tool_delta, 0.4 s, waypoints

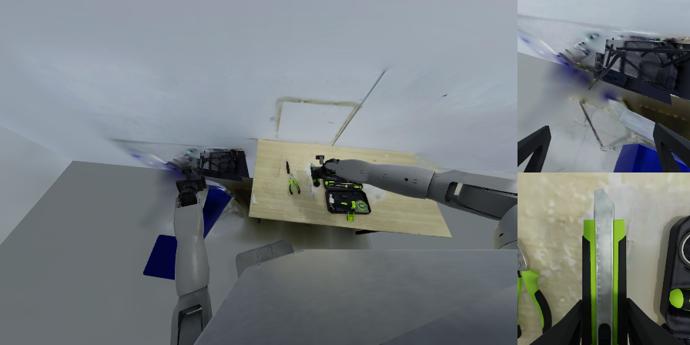R 358 815 414, -3 96 28, 100 2 1, 37. L -361 724 337, -31 63 71, 95 16 27, 89. Base. Head -15 62. Camera 911, 0 88 47, 100 0 0

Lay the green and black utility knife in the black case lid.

R508577503513499448463 L500500500500500500499 B500500499
